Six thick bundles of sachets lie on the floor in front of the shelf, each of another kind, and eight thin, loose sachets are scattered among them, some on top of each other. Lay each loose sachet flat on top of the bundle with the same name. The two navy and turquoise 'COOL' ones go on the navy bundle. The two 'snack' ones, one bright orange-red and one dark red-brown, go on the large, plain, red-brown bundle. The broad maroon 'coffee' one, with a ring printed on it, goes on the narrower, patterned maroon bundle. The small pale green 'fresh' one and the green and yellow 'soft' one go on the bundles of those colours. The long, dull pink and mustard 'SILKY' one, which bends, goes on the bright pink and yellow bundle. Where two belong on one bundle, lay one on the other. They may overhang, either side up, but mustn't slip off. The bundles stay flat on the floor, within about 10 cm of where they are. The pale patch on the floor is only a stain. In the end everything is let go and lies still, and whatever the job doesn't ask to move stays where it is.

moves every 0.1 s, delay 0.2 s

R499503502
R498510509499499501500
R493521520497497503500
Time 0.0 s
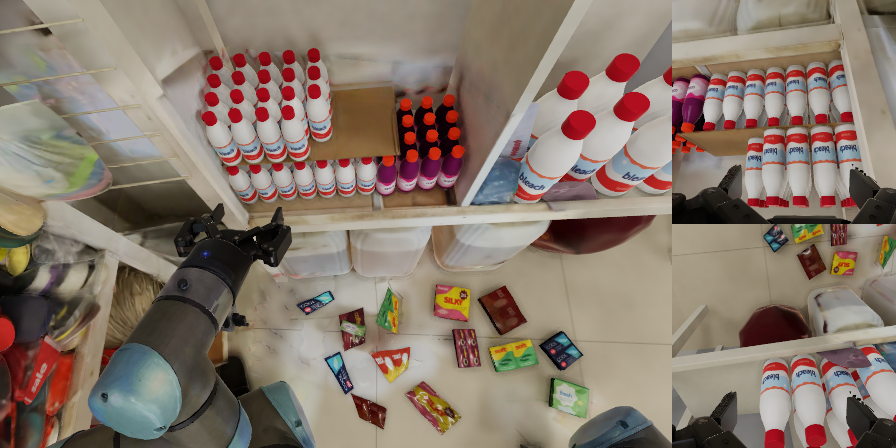C568 R641607284504589546401497514087 L456631310511554583401501513088

R487535532495495505500
R478548540493494506500
R467561546492493506500
R452572549491493505500
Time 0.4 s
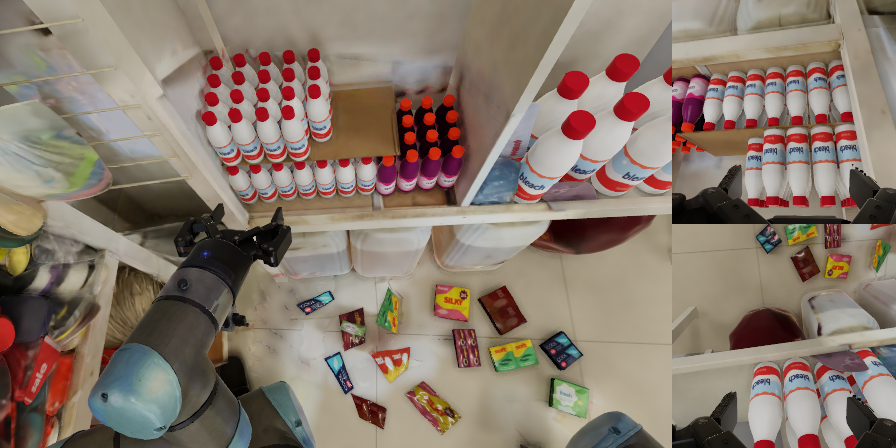C568 R637618293497591542401492510087 L456631310511554583401501513088

R436584547490492504500
R420594540488491503500
R406601528487490502500
R396606513487491500500
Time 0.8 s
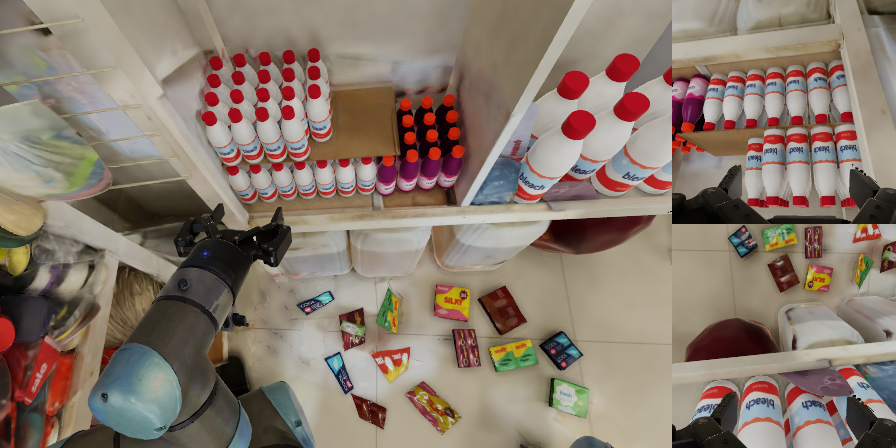C568 R616647310489595530401487502087 L456631310511554583401501513088

R390608495488491498500
R428570490493494498500
R430567478494494497500
R426572466494493496500
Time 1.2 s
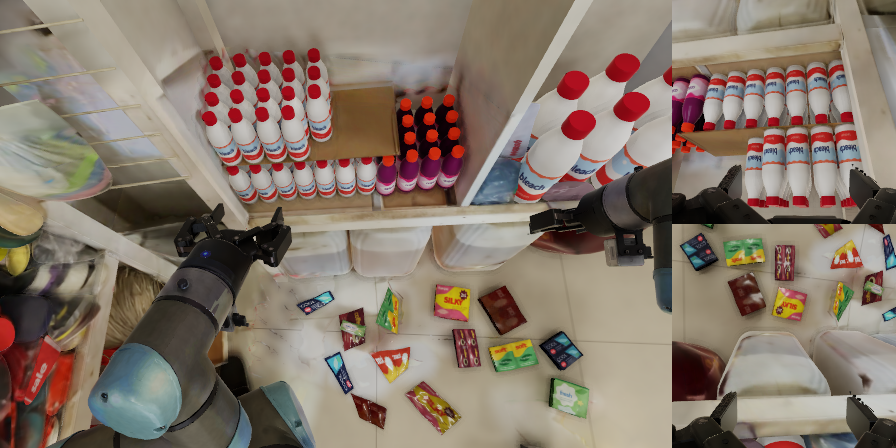C568 R584680313487598515401488494087 L456631310511554583401501513088

R404597444491491494500
R419587436493492494500
R433577432494493493500
R448564435496493494500
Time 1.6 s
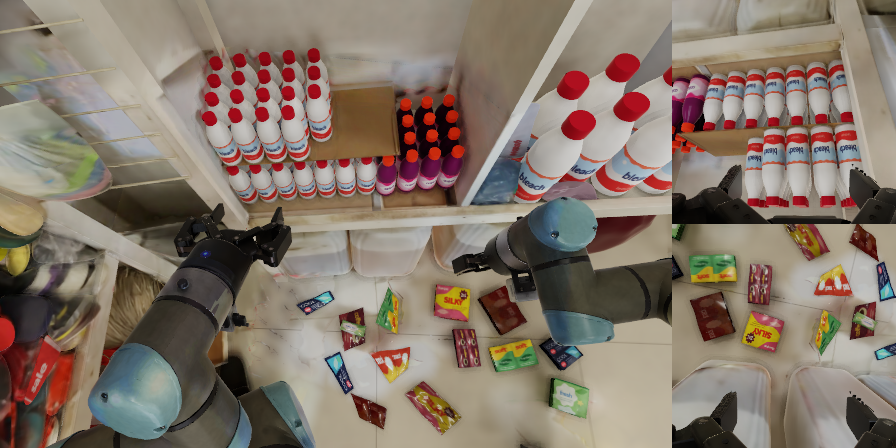C568 R556707299491599506401492486087 L456631310511554583401501513088

R462552442497494494500
R475537455498496496500
R486523471499498497500
R494510487
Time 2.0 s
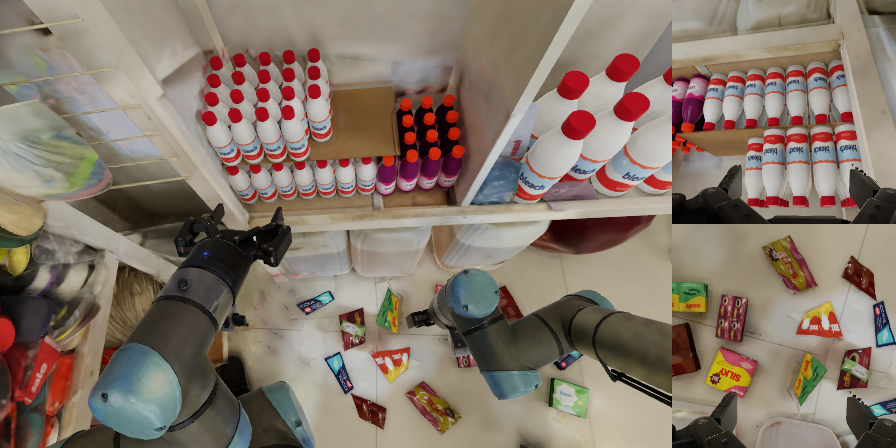C568 R537732275499600500402499478087 L456631310511554583401501513088

R498503496
hold
hold
hold
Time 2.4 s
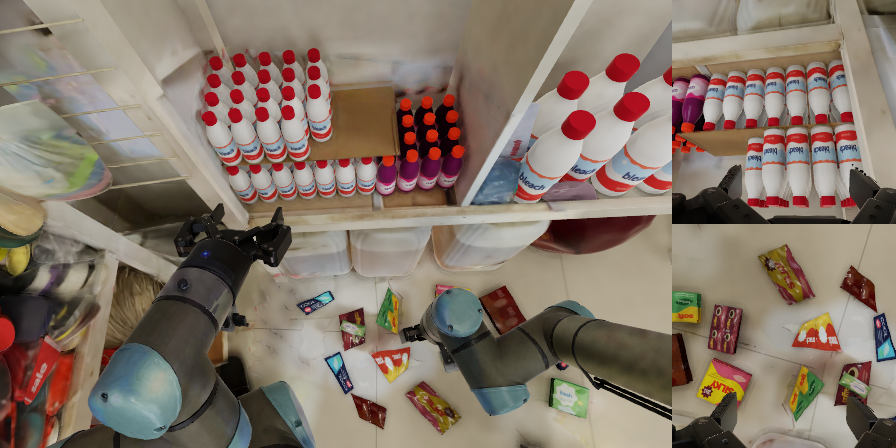C568 R536734272500600500403500478087 L456631310511554583401501513088

R494504501500499500500
R481514504500497500500
R461530507500495500500
R441547506500493500500
R426564500500492500500
R418578490500490500500
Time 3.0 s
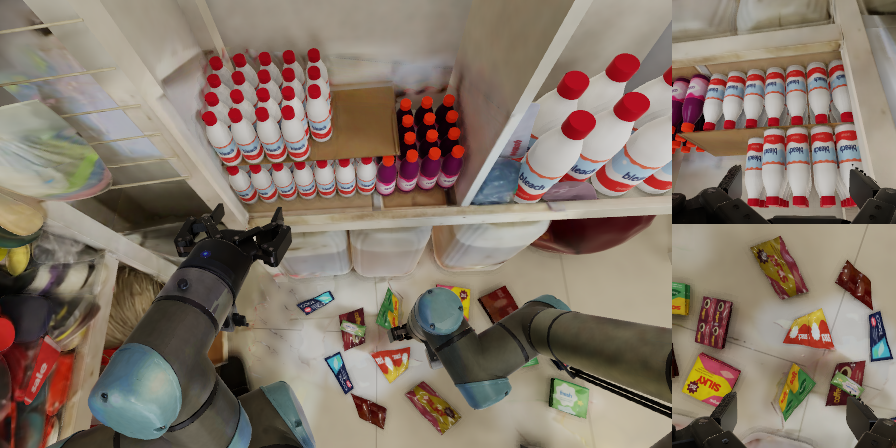C568 R527741274500600500404500474087 L456631310511554583401501513088

R417589477500490500500
R423595465500490500500
R434594456500491500500
R448585454500492500500
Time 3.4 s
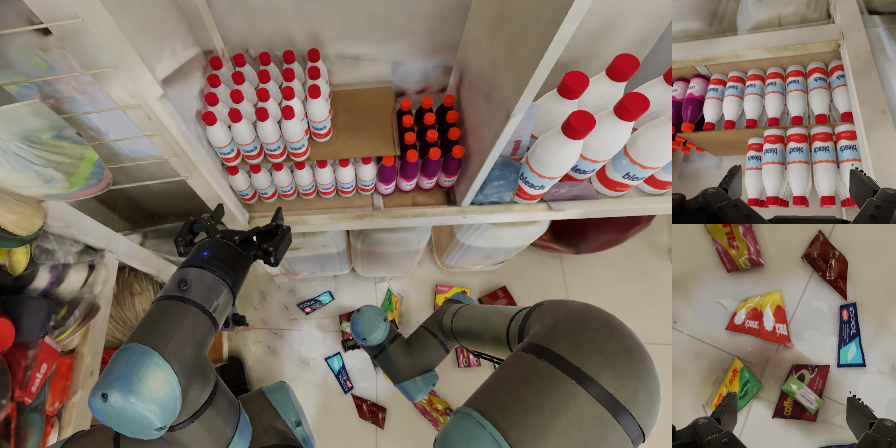C568 R498769270500600500407500462087 L456631310511554583401501513088

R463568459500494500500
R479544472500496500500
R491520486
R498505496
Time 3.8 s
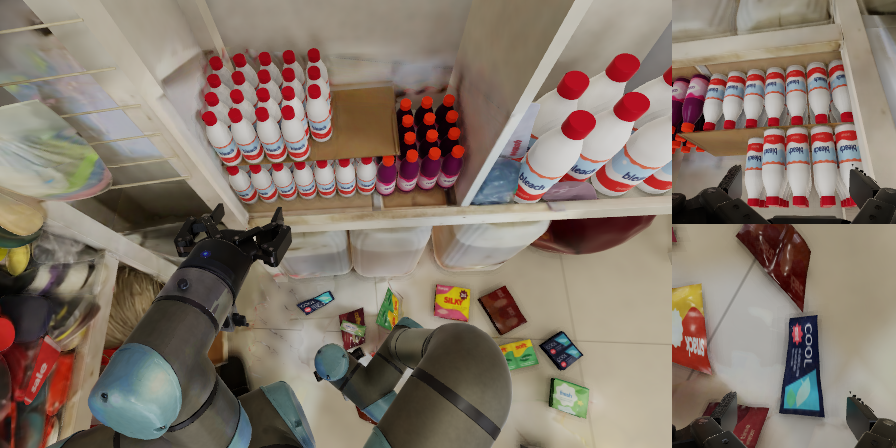C568 R479800253500600500411500454087 L456631310511554583401501513088

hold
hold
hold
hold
